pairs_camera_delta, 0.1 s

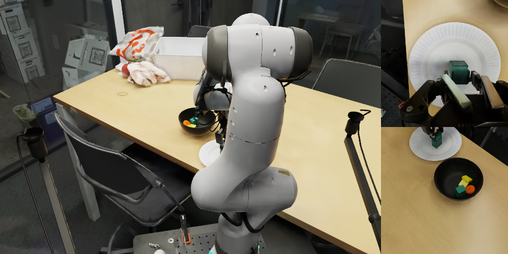R 141 67 1251, 1 82 57, 55 -48 68, 49. Camera 842, -1 -82 -57

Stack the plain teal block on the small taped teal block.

position x=+0 y=-11 z=-8 rotation rx=+0.0 ry=+0.0 rz=+0.1 grip=+1
